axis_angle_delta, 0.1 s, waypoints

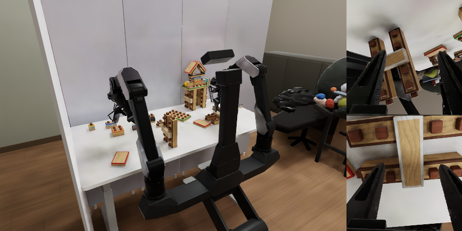R 324 -298 77, 17 -5 -98, -12 -99 3, 61. L 315 255 129, 1 -56 -83, 88 -39 27, 63. Camera -638 602 613, 79 -45 -41, -49 -87 0

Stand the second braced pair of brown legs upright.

right position: -0.5 0.9 0.8; rotation: -0.35 -0.35 -0.87 9.1; gripper: 6.4
left position: 3.7 2.6 -1.0; rotation: 0.68 -0.60 -0.42 10.1; gripper: 6.4
